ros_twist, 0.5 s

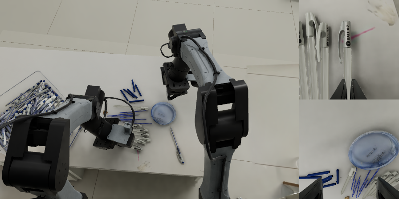R 390 -90 98, -5 22 -97, -98 -18 1, 60. L 225 74 24, -17 -49 -85, -95 32 1, 7. Camera -35 -16 839, 46 -1 -89, -2 -100 0

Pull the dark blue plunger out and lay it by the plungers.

right_twist: {linear: {x: 0.000, y: 0.000, z: 0.000}, angular: {x: 0.00, y: 0.00, z: 0.00}}
right_gripper: {position: 0.060}
left_twist: {linear: {x: 0.000, y: 0.000, z: -0.001}, angular: {x: 0.00, y: 0.00, z: 0.00}}
left_gripper: {position: 0.000}
